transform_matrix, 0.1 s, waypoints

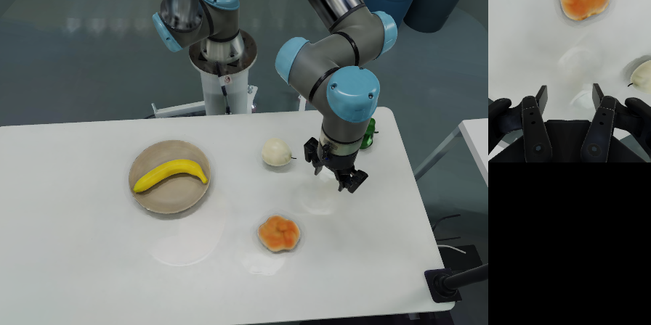R 504 396 155, 0 11 -99, -52 -85 -9, 61. Camera 883 277 854, -47 -10 -88, -23 97 1
matrix: 0.857 -0.515 -0.001 0.504 -0.512 -0.852 0.112 0.396 -0.059 -0.095 -0.994 0.155; gripper: 0.061

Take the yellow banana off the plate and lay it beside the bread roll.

matrix: 0.823 -0.568 0.009 0.504 -0.567 -0.819 0.092 0.266 -0.045 -0.081 -0.996 0.138
